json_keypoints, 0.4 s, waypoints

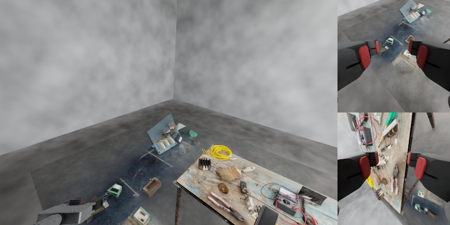R 533 -443 69, 49 -44 -75, -54 53 -66, 106. L 702 437 -8, 74 4 -67, 2 -100 -3, 106. Base. Camera 121 1 824, 92 -2 -40, 0 -100 3
{"right": {"points": [474.5, -390.1, 159.7, 567.0, -476.1, 110.7, 499.3, -409.5, 27.9]}, "left": {"points": [613.7, 432.3, 72.8, 703.8, 374.0, -10.0, 700.8, 499.9, -6.1]}, "base": [0.0, 0.0, 0.000]}

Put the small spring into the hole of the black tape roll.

{"right": {"points": [471.5, -387.9, 136.2, 564.5, -474.5, 89.1, 497.3, -409.3, 5.0]}, "left": {"points": [613.7, 432.4, 72.7, 703.8, 374.1, -10.1, 700.9, 500.0, -6.0]}}
